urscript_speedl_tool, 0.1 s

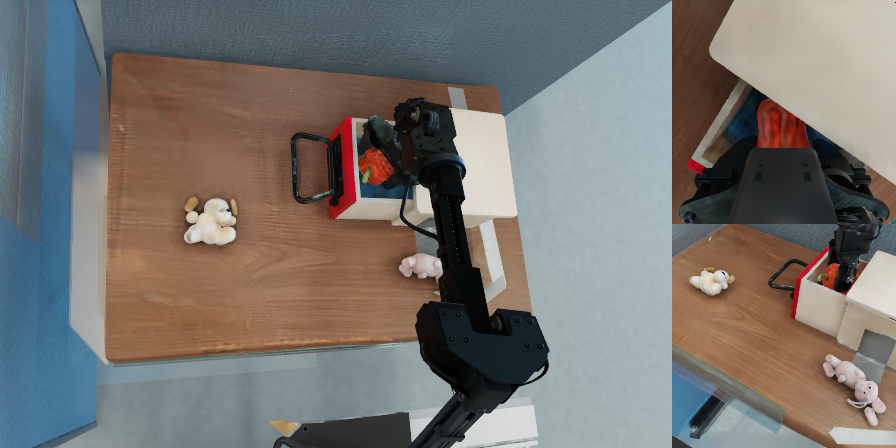R 296 687 280, 5 100 5, 63 1 -78, 49. Camera 766, 31 92 25, 95 -32 0

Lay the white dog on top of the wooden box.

speedl(in_tool([-0.028, -0.022, -0.149, -0.02, -0.12, 0.03]), a=5)
rq_move(32)
